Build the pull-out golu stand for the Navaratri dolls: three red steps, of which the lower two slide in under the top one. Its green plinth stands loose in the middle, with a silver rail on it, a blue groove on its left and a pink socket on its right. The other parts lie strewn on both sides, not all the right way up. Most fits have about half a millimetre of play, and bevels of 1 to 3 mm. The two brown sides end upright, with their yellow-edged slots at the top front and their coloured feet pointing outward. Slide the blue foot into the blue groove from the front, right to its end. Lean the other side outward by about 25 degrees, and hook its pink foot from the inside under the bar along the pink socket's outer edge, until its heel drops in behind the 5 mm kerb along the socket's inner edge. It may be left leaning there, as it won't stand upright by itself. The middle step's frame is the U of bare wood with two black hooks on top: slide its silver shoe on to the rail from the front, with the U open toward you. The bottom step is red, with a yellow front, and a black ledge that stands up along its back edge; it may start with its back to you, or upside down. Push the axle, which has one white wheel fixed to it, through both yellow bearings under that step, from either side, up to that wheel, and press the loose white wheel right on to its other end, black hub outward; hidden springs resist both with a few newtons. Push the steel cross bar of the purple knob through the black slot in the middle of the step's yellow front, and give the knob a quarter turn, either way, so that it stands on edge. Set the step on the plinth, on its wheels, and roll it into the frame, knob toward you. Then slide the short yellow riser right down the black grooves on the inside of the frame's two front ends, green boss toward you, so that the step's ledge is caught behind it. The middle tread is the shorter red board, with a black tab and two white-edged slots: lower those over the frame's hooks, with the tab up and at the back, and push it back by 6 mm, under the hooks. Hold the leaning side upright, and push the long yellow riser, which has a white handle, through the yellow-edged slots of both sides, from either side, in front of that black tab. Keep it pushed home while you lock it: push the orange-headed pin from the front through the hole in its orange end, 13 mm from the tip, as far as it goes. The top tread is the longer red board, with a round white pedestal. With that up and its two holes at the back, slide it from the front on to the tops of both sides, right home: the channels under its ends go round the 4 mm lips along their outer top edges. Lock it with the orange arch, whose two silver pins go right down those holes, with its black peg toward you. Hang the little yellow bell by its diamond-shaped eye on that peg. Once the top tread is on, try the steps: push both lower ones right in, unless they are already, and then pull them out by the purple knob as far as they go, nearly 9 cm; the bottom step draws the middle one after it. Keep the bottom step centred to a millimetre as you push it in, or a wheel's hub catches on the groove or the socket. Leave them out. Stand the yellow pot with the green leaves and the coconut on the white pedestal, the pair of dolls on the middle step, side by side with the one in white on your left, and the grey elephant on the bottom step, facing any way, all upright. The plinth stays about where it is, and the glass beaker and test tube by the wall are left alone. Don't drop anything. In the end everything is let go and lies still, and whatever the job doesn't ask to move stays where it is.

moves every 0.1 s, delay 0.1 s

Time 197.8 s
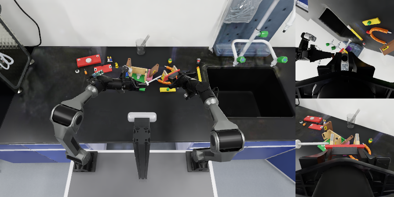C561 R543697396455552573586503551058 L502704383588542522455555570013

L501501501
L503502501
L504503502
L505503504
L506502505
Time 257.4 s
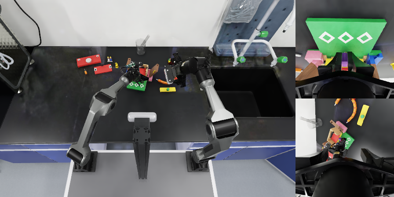C561 R538688390466581548523556420076 L491754430509588547402501517011

L501491507504500498490
L501491507504500498490
L501493505503500499490
L501496503
L501498502502501500490
L501499501
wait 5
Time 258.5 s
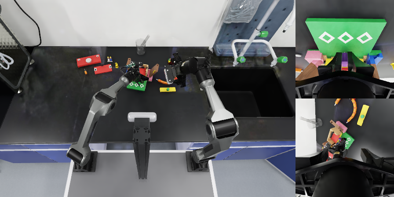C561 R538688390466581548523556420076 L491754430509587548402501518011

hold
hold
hold
R500505502498502501463 L500499501500500500520
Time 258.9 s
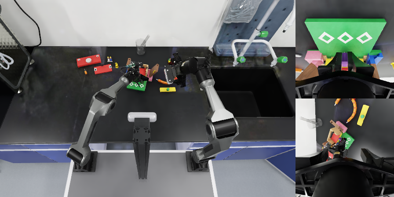C561 R538688390466581548523556420076 L491754430509587548402500518011

R500509505497505501463 L500499501500500500520
R500514509494510503478 L501499501500500500514
R501517511493514505500
R501519513493518506500 L500497500
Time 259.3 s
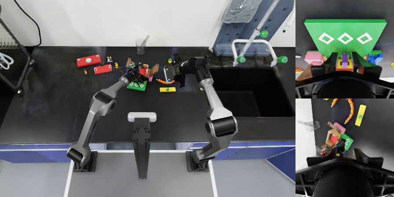C561 R539691391468583545517552416040 L491754430509587548402500519029

R501520514493520507500 L500497500
R501522514493521507500 L500489496
R501524513492521507500 L501481492501500500500
R501525512492521506500 L499474488
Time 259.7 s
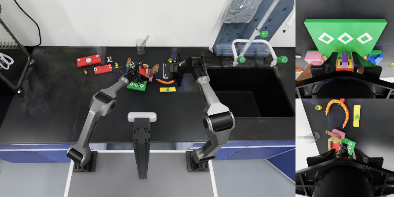C561 R539698396473585545491544411040 L491753430509587549402500518029

R502524511492521506500 L497471485
R502523509493521506500 L492468484500499500500
R502521508494520506500 L487465483499498500500
R501515505497515504500 L488473487
